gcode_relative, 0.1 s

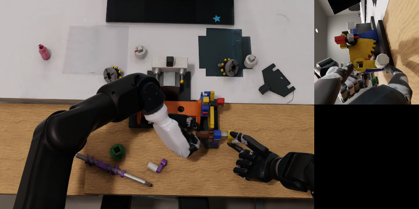R 434 -167 61, 60 79 -11, -14 -3 -99, 50, tips 11 86 165, 12 155 178, -5 101 117, -19 108 113, -38 117 111. L 435 -79 71, 39 -76 -52, -81 -1 -59, 17, tips 11 105 157, 12 150 161, 26 112 111, 34 109 111, 57 108 108. Camera 119 -9 1117, 35 3 -94, 10 -100 0

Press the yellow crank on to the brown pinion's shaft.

T1 G91 G1 X0.0 Y0.0 Z0.0 A0.0 B0.0 C0.0 S34.3
T2 G91 G1 X0.0 Y0.0 Z0.0 A0.0 B0.0 C0.0 S0.0
